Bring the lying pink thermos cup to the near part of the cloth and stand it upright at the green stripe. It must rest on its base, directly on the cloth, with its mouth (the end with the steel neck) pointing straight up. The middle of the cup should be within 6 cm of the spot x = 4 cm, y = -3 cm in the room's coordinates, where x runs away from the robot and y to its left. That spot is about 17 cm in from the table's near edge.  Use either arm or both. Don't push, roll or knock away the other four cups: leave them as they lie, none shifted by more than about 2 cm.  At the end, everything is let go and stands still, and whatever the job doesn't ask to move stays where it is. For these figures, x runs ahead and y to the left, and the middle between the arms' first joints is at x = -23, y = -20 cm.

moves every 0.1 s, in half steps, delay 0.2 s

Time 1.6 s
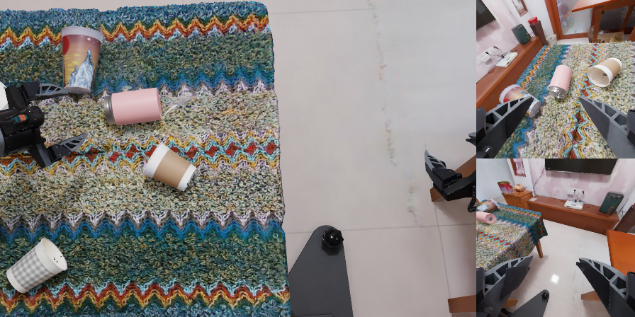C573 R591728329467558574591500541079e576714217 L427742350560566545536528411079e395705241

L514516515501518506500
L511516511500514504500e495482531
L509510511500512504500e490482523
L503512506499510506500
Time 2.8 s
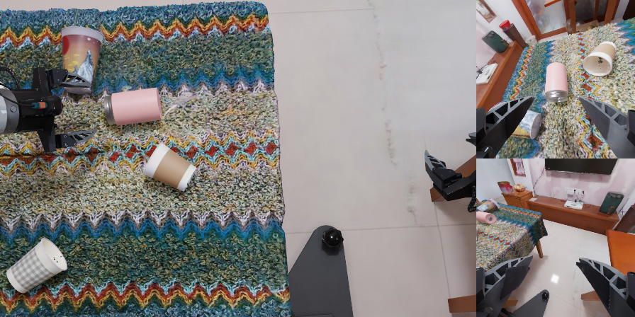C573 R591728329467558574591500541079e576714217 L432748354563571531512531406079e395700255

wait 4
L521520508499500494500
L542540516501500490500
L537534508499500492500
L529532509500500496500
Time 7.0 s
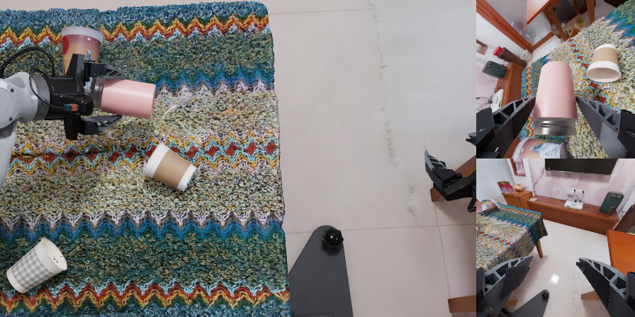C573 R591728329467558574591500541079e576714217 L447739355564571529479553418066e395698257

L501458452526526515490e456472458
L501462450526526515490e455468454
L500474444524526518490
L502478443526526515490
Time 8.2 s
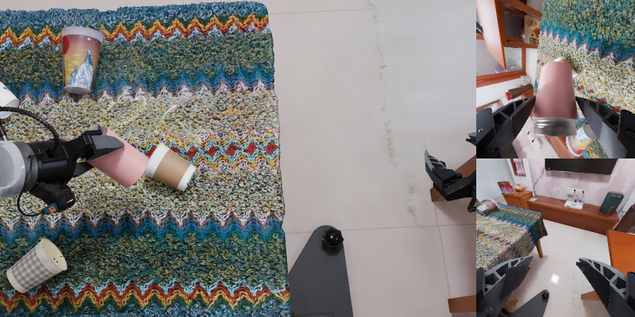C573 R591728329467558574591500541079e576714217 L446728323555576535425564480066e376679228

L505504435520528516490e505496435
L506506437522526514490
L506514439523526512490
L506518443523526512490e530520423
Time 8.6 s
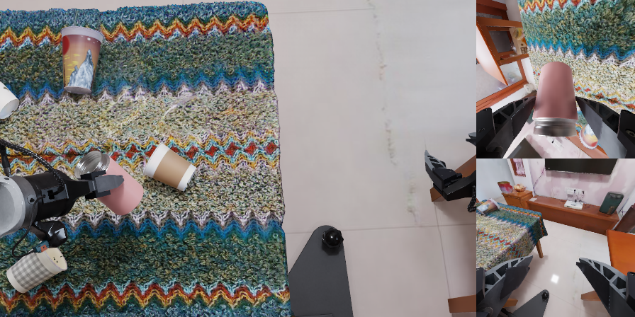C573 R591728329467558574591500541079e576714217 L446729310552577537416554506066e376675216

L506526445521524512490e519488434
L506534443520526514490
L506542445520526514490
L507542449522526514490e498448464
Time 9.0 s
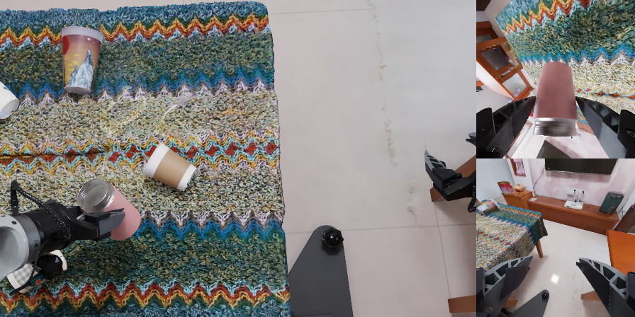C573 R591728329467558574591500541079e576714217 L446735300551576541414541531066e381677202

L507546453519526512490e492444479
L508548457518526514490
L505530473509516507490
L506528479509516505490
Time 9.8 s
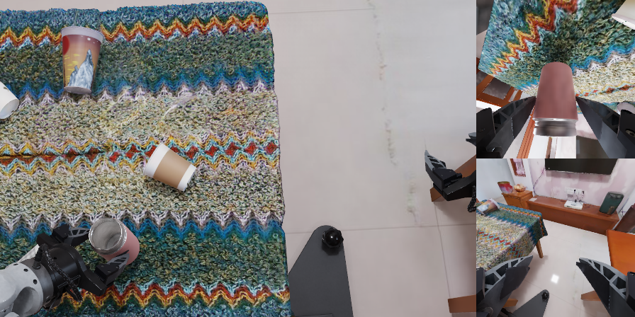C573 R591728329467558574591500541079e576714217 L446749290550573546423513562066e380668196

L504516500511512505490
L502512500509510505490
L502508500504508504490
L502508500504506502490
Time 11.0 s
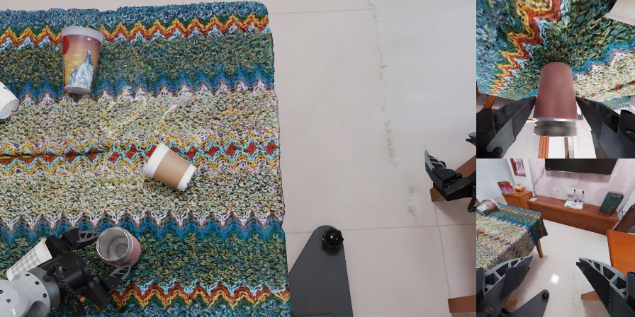C573 R591728329467558574591500541079e576714217 L447755289551572548431500573066e380669197

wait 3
L500502500
L500508500
L502508498
L500508500
L500508500
L500510500
L500512500
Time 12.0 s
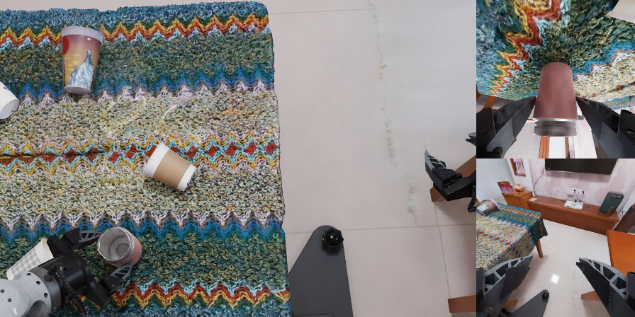C573 R591728329467558574591500541079e576714217 L447757289551572548431500573066e380670198

L498512500
L498512500
L500510500
L500500500
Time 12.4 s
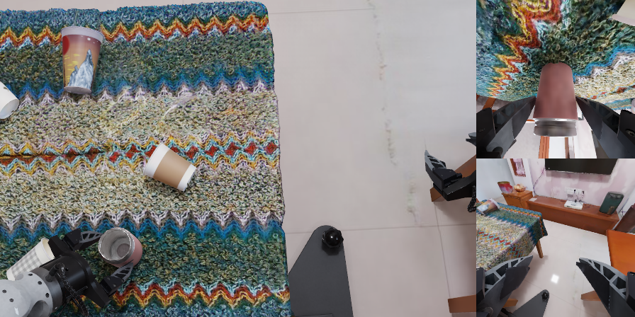C573 R591728329467558574591500541079e576714217 L447759289551572548431500573066e379670199

L500500500
hold
hold
L500502498500500498514
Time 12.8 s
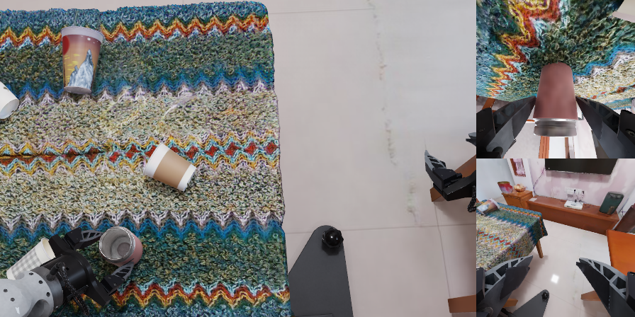C573 R591728329467558574591500541079e576714217 L447759290551572548432500573066e379671200

L500502498500500498513
L500502498500500500511
hold
hold
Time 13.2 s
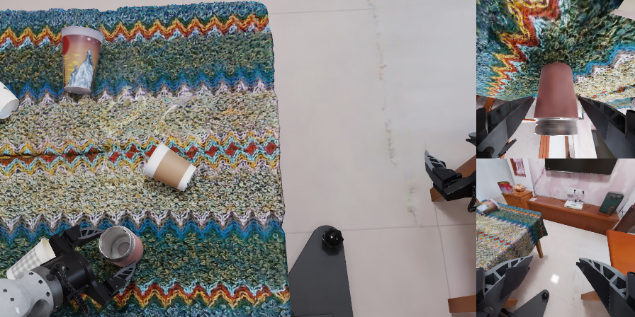C573 R591728329467558574591500541079e576714217 L447759290551571548432500573077e379671200

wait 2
L500474500
L500450500
L502418502
L502402502
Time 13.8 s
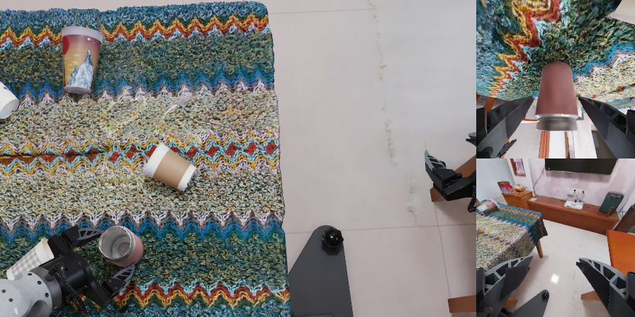C573 R591728329467558574591500541079e576714217 L447754289551572548432500573078e380669197

L500400504
L500408504e537510450
L498448504e527516469
L499478510
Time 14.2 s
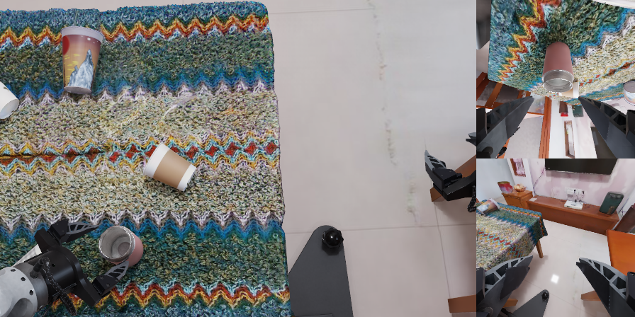C573 R591728329467558574591500541079e576714217 L448737288552572546432502573078e384667189

L500496502
hold
hold
hold
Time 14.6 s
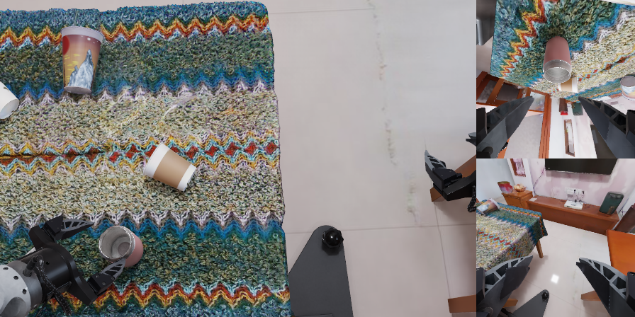C573 R591728329467558574591500541079e576714217 L447734289551571548432500573078e387668186

hold
hold
hold
hold
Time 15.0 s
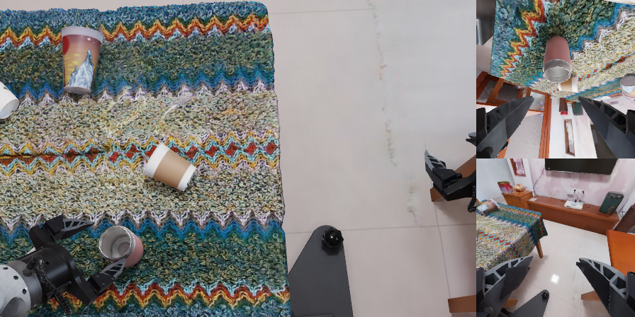C573 R591728329467558574591500541079e576714217 L447734289551571548432500573078e387668186

hold
hold
hold
hold
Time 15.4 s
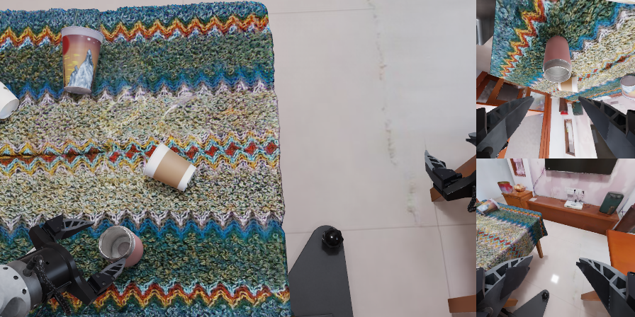C573 R591728329467558574591500541079e576714217 L447734289551571548432500573078e387668186

hold
hold
hold
hold
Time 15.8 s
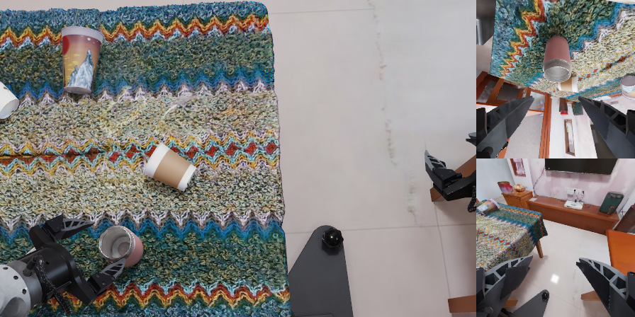C573 R591728329467558574591500541079e576714217 L447734289551571548432500573078e387668186

done
